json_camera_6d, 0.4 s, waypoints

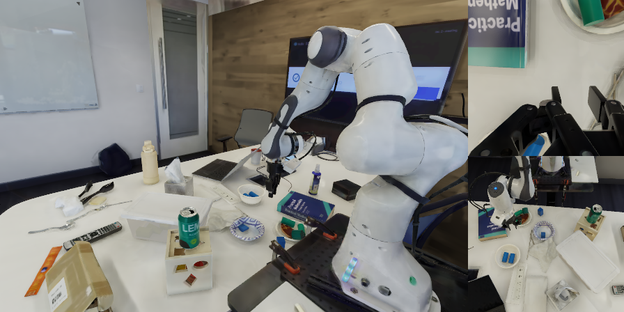R 184 180 1091, -2 95 31, -54 25 -80, 35. Camera 650, 4 -94 -34
{"arm": {"position": [0.184, 0.180, 1.091], "rotation": [0.842, 0.187, -0.506, -0.539, 0.250, -0.804], "gripper": 0.035}}

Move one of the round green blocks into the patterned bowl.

{"arm": {"position": [0.246, 0.207, 1.012], "rotation": [0.955, 0.139, -0.261, -0.292, 0.308, -0.906], "gripper": 0.035}}
